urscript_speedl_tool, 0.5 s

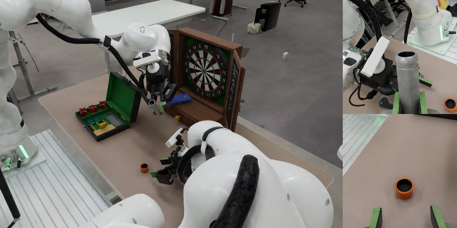R -44 677 640, -76 50 42, 48 0 88, 54. L -44 505 731, 2 47 -88, -96 24 11, 22. Camera 720, 0 58 82, 100 0 0

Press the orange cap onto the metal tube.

speedl(in_tool([0.012, -0.003, 0.074, 0.00, 0.00, 0.00]), a=5) # right
rq_move(85) # right
speedl(in_tool([0.000, 0.000, 0.000, 0.00, 0.00, 0.00]), a=5) # left
rq_move(255) # left
